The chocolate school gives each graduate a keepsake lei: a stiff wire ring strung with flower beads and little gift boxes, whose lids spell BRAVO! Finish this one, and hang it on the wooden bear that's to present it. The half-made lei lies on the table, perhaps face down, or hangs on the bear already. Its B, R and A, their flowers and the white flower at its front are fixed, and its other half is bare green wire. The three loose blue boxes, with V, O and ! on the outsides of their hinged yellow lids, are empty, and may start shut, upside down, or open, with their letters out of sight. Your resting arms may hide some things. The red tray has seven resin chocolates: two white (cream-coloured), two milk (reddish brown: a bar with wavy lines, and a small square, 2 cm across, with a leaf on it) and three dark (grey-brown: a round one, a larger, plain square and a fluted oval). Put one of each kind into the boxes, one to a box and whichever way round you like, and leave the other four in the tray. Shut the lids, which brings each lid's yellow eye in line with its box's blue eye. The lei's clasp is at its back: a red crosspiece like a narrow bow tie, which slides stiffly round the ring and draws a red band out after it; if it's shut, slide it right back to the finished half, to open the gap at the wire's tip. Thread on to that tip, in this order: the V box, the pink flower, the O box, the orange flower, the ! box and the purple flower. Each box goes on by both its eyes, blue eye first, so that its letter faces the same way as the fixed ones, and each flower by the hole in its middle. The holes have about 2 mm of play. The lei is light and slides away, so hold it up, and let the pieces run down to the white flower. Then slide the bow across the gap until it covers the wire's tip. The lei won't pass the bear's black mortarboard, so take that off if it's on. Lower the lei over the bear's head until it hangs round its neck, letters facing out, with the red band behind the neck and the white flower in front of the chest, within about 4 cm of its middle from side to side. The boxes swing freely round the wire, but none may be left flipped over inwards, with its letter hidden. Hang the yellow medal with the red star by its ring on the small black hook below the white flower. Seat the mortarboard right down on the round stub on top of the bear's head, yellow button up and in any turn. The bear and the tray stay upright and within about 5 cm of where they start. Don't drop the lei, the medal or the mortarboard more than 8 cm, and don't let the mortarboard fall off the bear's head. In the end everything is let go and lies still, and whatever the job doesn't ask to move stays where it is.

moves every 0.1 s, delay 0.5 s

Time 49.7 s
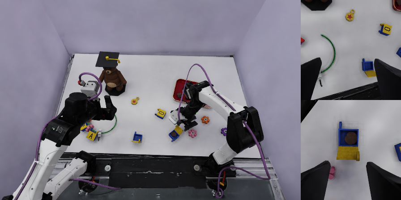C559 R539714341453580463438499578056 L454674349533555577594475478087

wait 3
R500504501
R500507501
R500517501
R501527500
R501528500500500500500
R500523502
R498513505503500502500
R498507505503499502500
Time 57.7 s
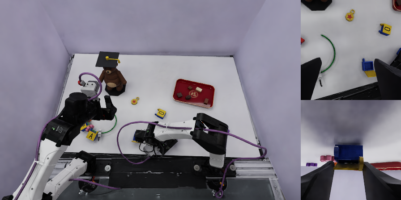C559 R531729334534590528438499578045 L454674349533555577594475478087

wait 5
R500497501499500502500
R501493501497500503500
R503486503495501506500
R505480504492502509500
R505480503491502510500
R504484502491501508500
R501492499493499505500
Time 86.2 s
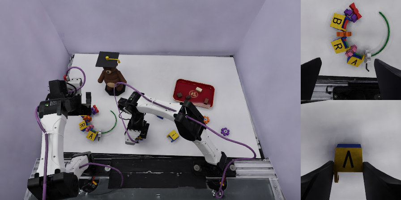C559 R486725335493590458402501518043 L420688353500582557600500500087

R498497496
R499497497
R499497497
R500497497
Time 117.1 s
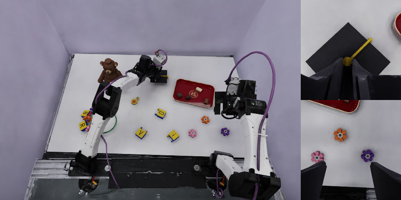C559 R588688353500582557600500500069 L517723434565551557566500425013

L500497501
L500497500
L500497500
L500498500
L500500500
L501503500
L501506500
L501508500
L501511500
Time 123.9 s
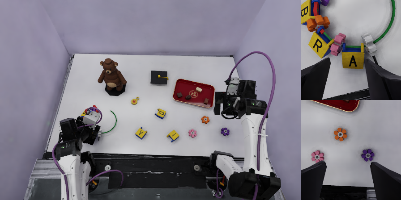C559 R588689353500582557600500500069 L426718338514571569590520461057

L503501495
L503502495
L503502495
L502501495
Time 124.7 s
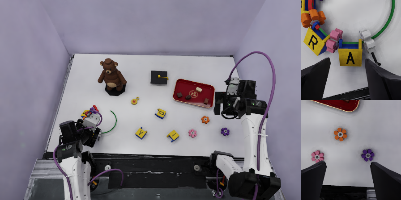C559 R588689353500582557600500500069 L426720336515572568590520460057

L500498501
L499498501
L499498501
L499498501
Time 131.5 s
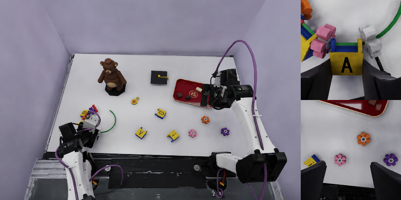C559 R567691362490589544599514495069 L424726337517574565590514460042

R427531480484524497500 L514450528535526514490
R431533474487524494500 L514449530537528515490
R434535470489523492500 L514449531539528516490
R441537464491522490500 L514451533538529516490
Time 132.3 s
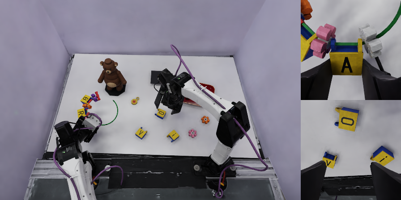C559 R518705360492598520592515464069 L426711344523554581578540451042

R484525472499514489500 L516441558542527518490
R500516485500511491500 L514434559546526520490
R509508494500508492500 L515429559549526521490
R514505498500505492500 L516425557550526521490
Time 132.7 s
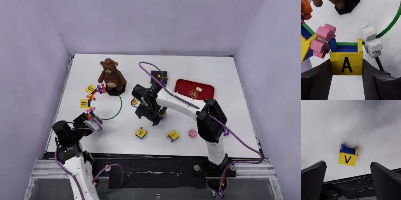C559 R496716349499599515587508451069 L428704354537534586562560450042

R514505497500503492500 L516420556552526521490
R514505497499502492500 L513419545549521520490
R514506496499501492500 L513424529544518518490
R513506497499501493500 L512438511534513515490
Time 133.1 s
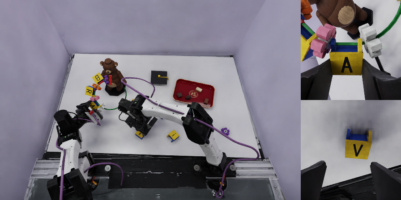C559 R486723341504599514581505442069 L431700372554518582545576453042

R510504497499500495500 L510454503524509511490
R506502498 L508468499516506508490
R503501499 L506474500512504506490
L505477500511503506490
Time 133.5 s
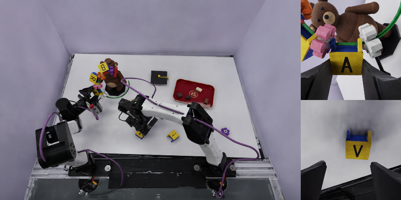C559 R487722341506599514580504440069 L433693387566504575532589467042

L504478501510503505490
L503480501509502505490
L502484500507502503490
L501491499504501502490
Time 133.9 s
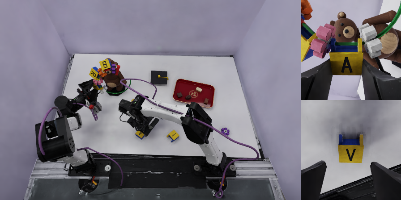C559 R490723341511598514580500440069 L435685389571496570525595480042

L501497499
hold
hold
hold
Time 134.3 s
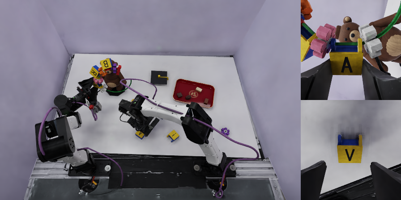C559 R490723341511598514580499440069 L435681389573494568521597486042

hold
hold
hold
hold
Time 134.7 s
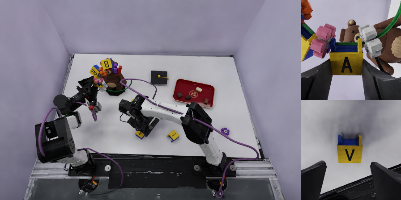C559 R490723341511598514580500440069 L436679389574493567519598489042

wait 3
R500504498
R500507497
R500513496
R501517495
R500515495
R500514495
R498512495
R499512495
R499512495
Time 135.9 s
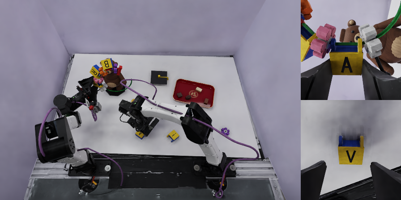C559 R490726341510598514580500440069 L436679389574493567519598489042

R500512496
R500511496
R500510496
R500509496
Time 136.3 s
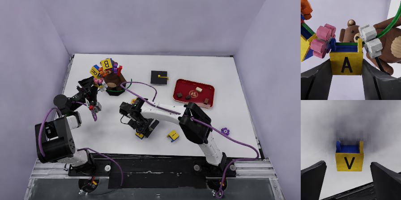C559 R490729340511598514580500440069 L436680389574493567519598489042

R500506496
R500505496
R501503496500501499494
R501503495500501499494
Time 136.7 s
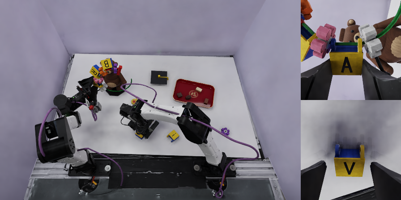C559 R490732340510598514580500440069 L436680389574493567519597489042

R501502495500501499487
R501502496500501499487
R502502497500500499487
R502502498500500499487
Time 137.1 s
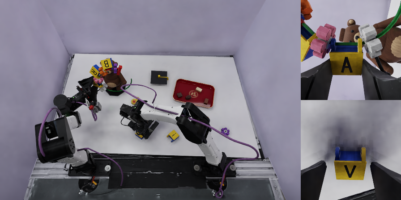C559 R489733340510599514580500440069 L436680389574493567519597489042

R502501499500500499487
R500500500500500500487
R500500500500500500487
R500500500500500500494
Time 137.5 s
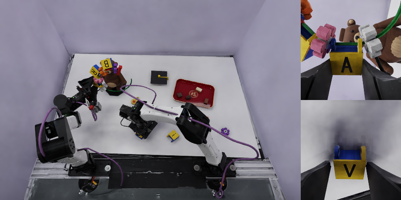C559 R489733339510598514580500440052 L436680389574493567519597489042

R500500500500500500494
R500500500500500500494
R500500500500500500504
hold
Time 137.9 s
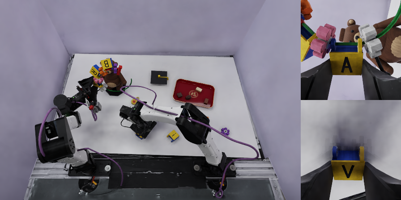C559 R490734339511598514580499440043 L436680389574493567519597489042

hold
R500495500500500500490
R500491500
R500480500
R500468500
R500459503502494501490
R498454505504489504490
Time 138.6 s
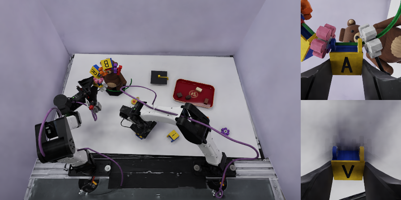C559 R490734339511598514580499440043 L436680389574493567519597488042

R500458509507476505490
R501459513510465506490
R500461519514456507490
R501466524517451506490
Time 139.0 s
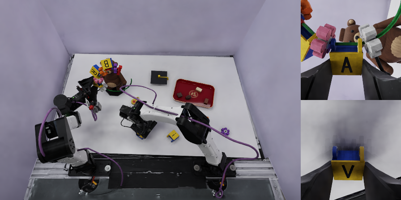C559 R490732339513598513580498439043 L436680389574493567519597488042

R503470528520449504490
R502471532523448503490
R502468537527449501490
R501464539529449500490
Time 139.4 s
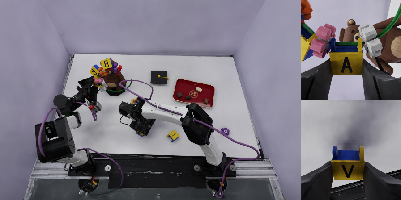C559 R490724340508598518590501455043 L436680389574493567519597488042

R500460541532450498490
R501458543534452496490
R500455546536454494490
R498452549538456492490
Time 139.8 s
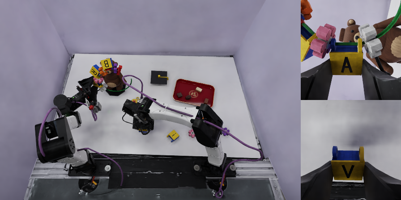C559 R493720344496595530600505500043 L436680389574493567519597488042

R493445555541457489490
R490440560544458487490
R488433561546462485490
R488429560547465484490
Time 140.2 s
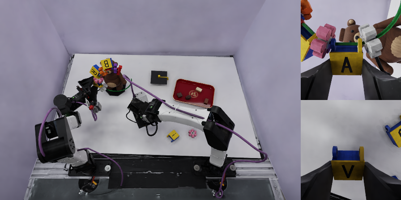C559 R496715351482588545589495545043 L436680389574493567519597488042

R489423557547469482490
R491419554548472480490
R495413550548475478490
R497408547549478477490
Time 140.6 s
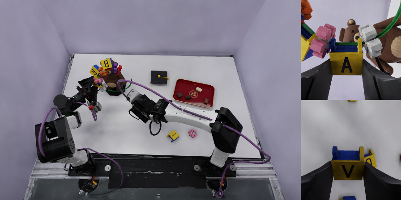C559 R496707363471575559562467572043 L436680389574493567519597488042

R501404542549482476490
R503401538549485476490
R501409530544489479490
R499417523539492483490
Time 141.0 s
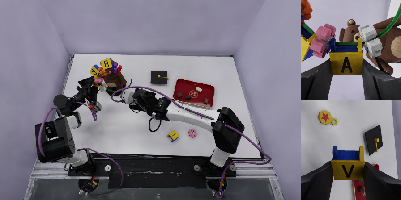C559 R494695376464559572527432568042 L436680389574493567519597488042

R491434514530495490490
R485448509522497496490
R480461505516499501490
R474469504512499504490
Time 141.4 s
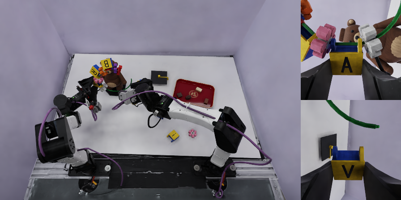C559 R493679387461540583493409541042 L436680389574493567519597488042

R476471502510499506490
R482469502509499508490
R490465504508500509490
R494463504508500509490
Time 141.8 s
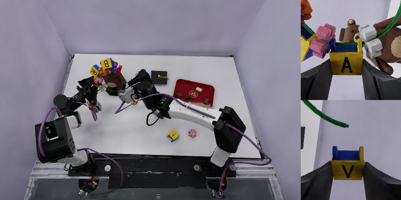C559 R492670391462528588475405520042 L436680389574493567519597488042

R494463504508500509490
R495466504507500509490
R495466504507500509490
R494467504507500509490
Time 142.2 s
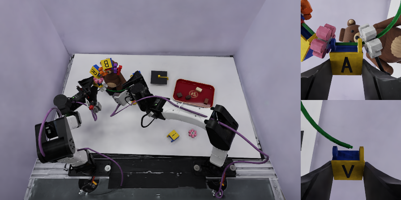C559 R486672391461528588472406517042 L436680389574493567519597488042

R495470503507499508490
R496479502505499506490
R498489500503499503490
R499495500
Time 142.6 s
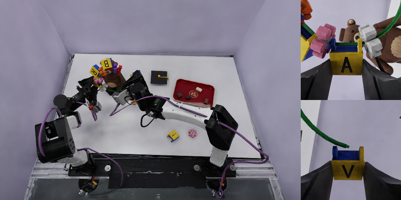C559 R486671391462527588472405517042 L436680389574493567519597488042

R499498499
R500499499
hold
hold
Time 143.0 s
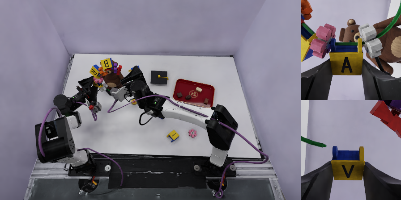C559 R485664392461519590479403511042 L436680389574493567519597488042

R499501499499500501490
R499502499499500502490
R499504499498500505490
R498507499498501507490
R498508499497501508490
R498509499497501507490
R499511499497501505490
R499512499498501503490
R499512499498501502490
